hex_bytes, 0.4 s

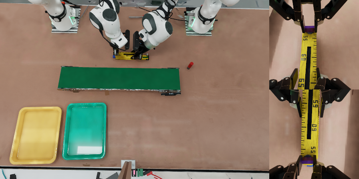R -110 976 595, 2 100 1, 0 1 -100, 26. L -5 1001 590, -57 82 0, 0 0 100, 42. Camera 1036, 1 95 32, 100 -1 0

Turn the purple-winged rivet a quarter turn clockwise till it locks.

800800800800800800FFF7FC8017FB80080080085A
